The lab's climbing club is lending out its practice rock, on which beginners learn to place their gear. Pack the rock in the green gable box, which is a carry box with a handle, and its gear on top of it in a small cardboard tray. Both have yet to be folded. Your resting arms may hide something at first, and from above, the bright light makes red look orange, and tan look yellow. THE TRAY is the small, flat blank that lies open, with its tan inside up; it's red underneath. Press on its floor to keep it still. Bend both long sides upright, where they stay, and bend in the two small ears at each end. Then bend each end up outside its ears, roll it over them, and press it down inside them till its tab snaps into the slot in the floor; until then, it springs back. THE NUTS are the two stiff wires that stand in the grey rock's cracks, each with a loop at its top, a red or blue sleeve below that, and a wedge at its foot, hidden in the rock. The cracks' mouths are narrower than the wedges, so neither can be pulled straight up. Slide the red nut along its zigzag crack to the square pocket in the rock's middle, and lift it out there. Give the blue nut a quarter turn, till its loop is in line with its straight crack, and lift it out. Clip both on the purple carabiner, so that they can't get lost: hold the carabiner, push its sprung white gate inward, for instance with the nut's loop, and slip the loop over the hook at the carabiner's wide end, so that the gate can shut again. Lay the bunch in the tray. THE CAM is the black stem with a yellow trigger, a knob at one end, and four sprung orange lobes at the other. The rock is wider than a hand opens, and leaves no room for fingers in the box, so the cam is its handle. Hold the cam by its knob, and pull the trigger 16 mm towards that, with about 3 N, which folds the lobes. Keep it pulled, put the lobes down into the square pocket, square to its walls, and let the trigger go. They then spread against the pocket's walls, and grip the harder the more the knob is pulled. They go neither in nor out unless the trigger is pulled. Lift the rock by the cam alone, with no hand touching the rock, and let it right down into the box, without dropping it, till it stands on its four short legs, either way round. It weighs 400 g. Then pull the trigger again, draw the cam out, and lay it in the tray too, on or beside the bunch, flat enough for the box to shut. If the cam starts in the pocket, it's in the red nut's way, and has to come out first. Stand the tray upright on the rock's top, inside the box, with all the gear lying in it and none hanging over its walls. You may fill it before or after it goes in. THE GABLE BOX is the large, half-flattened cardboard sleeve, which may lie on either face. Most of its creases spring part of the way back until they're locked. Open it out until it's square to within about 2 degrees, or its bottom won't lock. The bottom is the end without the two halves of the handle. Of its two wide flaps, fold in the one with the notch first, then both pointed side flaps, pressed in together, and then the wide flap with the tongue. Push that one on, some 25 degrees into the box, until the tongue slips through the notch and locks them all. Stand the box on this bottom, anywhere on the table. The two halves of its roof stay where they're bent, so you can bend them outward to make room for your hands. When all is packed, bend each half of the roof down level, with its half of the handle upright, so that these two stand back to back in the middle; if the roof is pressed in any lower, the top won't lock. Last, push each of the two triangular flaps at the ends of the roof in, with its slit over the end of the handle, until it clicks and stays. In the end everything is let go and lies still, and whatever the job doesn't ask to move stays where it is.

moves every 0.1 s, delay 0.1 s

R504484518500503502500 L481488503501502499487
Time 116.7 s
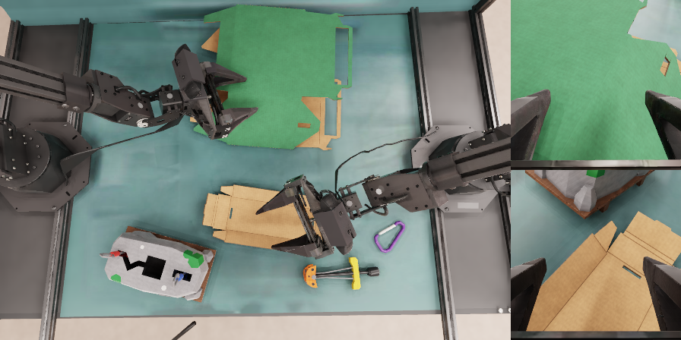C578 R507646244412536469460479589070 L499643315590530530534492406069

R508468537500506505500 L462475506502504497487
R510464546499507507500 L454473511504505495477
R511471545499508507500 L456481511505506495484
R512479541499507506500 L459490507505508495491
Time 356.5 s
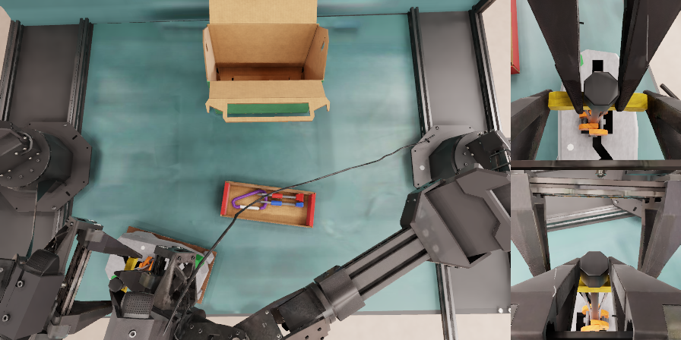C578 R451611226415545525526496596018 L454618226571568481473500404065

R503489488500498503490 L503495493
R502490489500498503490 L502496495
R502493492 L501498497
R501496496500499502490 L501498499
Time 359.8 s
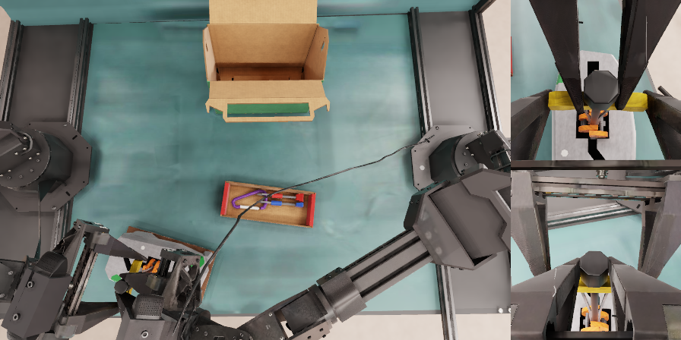C578 R451614225414544525526496596018 L454622225572567479472500404065

R500500499500500501490 L501508503
R500501499 L501508503
R500504500500500500490 L501508503
R500507500 L501508503502498502490
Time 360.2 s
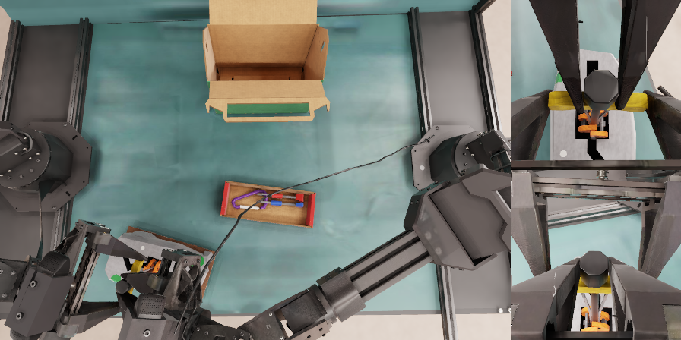C578 R452615225414543525526496596018 L454623225572566479472500404065

R499509501500500499490 L500508503502498502490
R499510499 L500507503
R499509499 L500507503
R500509500 L500505502
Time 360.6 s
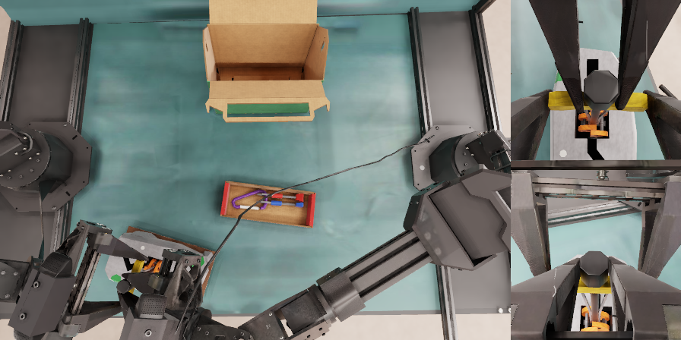C578 R452616225414543525526496596018 L454624225571567479472500404065

R500508500 L500502501500499501490
R500507500 L500502501
R500506500 L500502501
R500506500 L500502502
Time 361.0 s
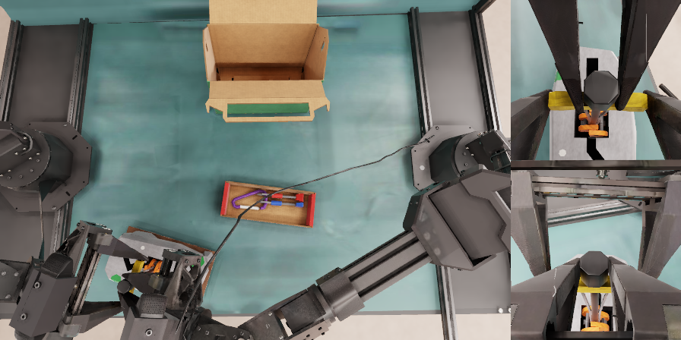C578 R451616225413543525526496596018 L454624225571567480472500404065

R500506500 L500502502
R500506500 L500502502
R500506500 L500502502
R500506500 L500502502
R500506500 L500502502
R500506500 L500502502
R500506500 L500501502
R500506500 L500502502
R500506500 L500502502
R500506500 L500502502
R500506500
R500506500
R500505500
R499498500 L500506501
R498491499499500501490 L499511501501500501490
R498490499 L499509501
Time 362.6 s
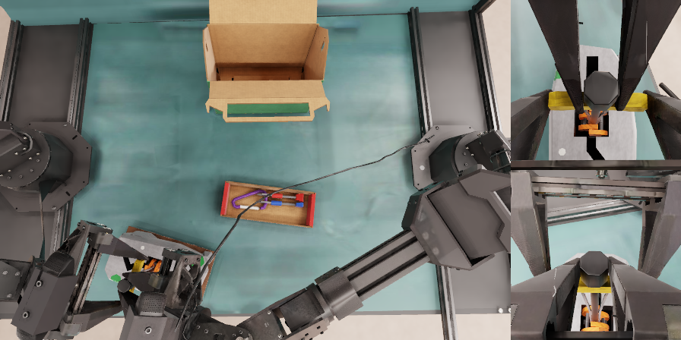C578 R451617225414544525526496596018 L454625225571567479473500404065

R499488499 L500506502
R499489499 L500505501501500500514
R499489499 L500504500501500500505
R499489499 L500504501
